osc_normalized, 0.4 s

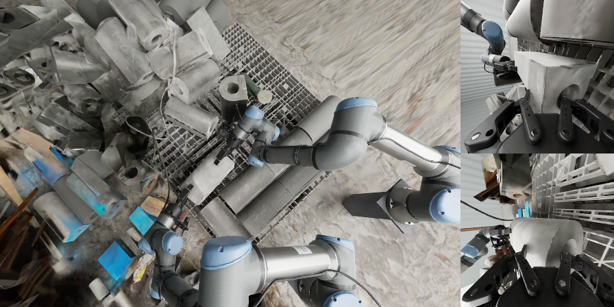R 650 244 122, -16 82 -55, 9 -54 -84, 68. L 624 435 127, 32 -83 -46, -16 43 -89, 57. Camera 458 331 1204, 17 -14 -97, -61 -79 1

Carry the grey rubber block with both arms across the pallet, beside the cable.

[0.005, 0.020, -0.002, 0.000, 0.000, 0.005, -0.01, 0.000, 0.023, -0.002, 0.003, -0.002, 0.012, 0.16]
